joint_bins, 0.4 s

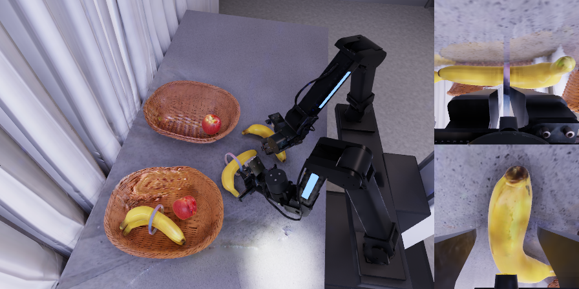R joints 38 114 56 -36 25 100, 271 -123 18, 21 -35 -92, 87 49 1, 71. L joints -26 127 36 67 13 6, 386 26 46, 70 -58 -42, 64 77 0, 9. Camera 407 532 958, 7 -55 -83, -99 -13 0

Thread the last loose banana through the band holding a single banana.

128 128 128 127 128 128 45 128 128 128 128 128 128 0
